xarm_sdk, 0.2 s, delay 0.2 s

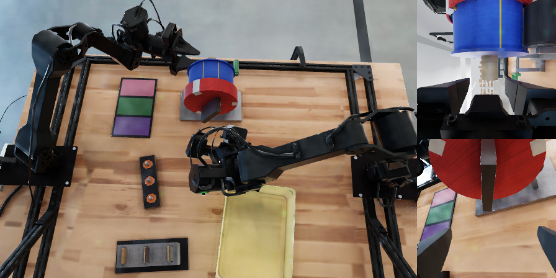R 64 -4 127, 76 33 -56, 3 -88 -47, 80. L 302 56 131, -32 -95 0, 1 -1 -100, 51. Camera -232 -10 863, 37 3 -93, 4 -100 -1
right.set_servo_cartesian([64.2, -4.1, 127.4, -139.9, -42.9, -27.7])
right.set_gripper_position(850)
left.set_servo_cartesian([301.9, 55.9, 131.0, -89.9, 0.8, 161.3])
left.set_gripper_position(545)

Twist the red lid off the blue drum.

right.set_servo_cartesian([64.1, -4.1, 127.6, -139.9, -42.9, -27.8])
left.set_servo_cartesian([296.8, 42.1, 131.2, -89.8, 0.6, 161.5])
left.set_gripper_position(532)
